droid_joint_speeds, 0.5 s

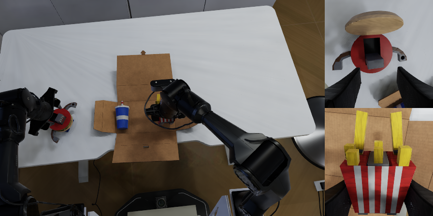R joints 38 104 -81 3 62 33, 298 -44 75, 8 11 -99, 6 -99 -10, 60. L joints 8 85 -68 -4 66 -57, 311 317 129, 21 2 -98, 89 -41 18, 49. Camera 31 -22 854, 36 -2 -93, -7 -100 -1

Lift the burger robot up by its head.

[-0.01, 0.03, -0.03, 0.02, 0.03, 0.03, 0.80, 0.00, 0.00, 0.00, 0.00, 0.00, 0.00, 0.50]
